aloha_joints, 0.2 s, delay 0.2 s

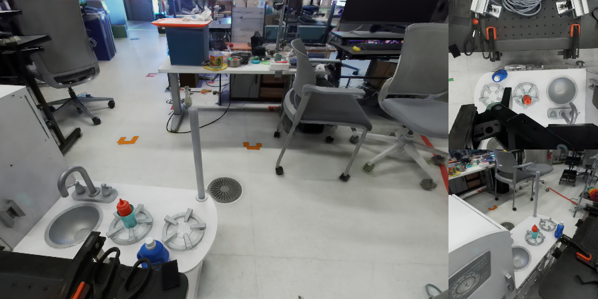R joints 0 -21 1 -135 1 103 -1, 383 9 610, -20 1 -98, -2 100 1, 88. Camera 194 -351 622, 79 11 -60, 14 -99 1
[-0.001, -0.374, 0.020, -2.351, 0.011, 1.792, -0.014, 1.00]

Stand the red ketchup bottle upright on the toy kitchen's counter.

[-0.005, 0.133, 0.012, -2.197, -0.001, 2.203, 0.000, 1.00]
